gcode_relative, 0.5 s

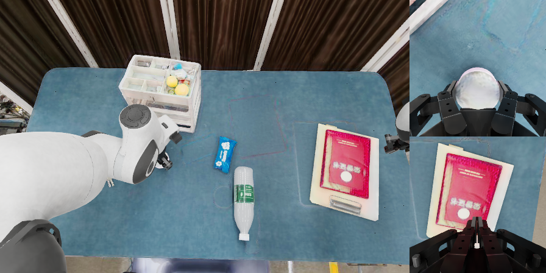R 517 -513 189, 0 0 -100, 7 -100 0, 1. L 472 172 37, 0 0 -100, -66 -75 0, 56. Camera 237 -5 864, 37 3 -93, 9 -100 0

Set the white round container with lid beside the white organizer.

T1 G91 G1 X0.0 Y0.0 Z0.0 A0.0 B0.0 C0.0 S1.0
T2 G91 G1 X-0.2 Y0.3 Z-10.6 A0.0 B0.0 C0.0 S16.5
